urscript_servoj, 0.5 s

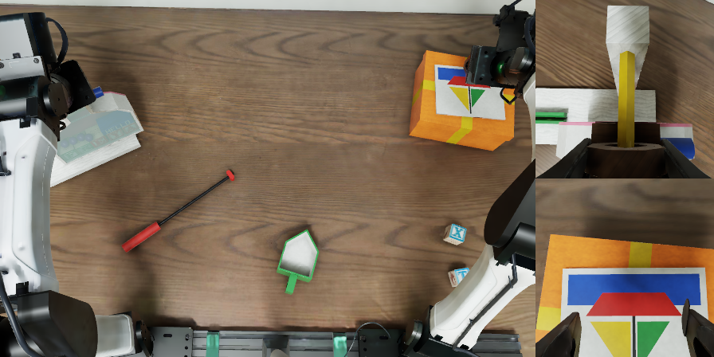R joints -19 119 102 -39 -9 -12, 518 -397 155, 56 -4 -83, -7 -100 0, 60. L joints 11 89 86 -51 -10 -14, 393 355 255, 53 29 -80, 48 -88 0, 40. Camera 27 30 892, 33 -1 -95, 1 -100 2
servoj([-0.3259, 2.0840, 1.7779, -0.6775, -0.1495, -0.2032]) # right
rq_move(98) # right
servoj([0.1891, 1.5548, 1.4932, -0.8921, -0.1737, -0.2469]) # left
rq_move(150) # left

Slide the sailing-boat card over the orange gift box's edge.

rq_move(97) # right
servoj([0.2137, 1.6294, 1.5268, -0.8289, -0.1557, -0.2227]) # left
rq_move(255) # left
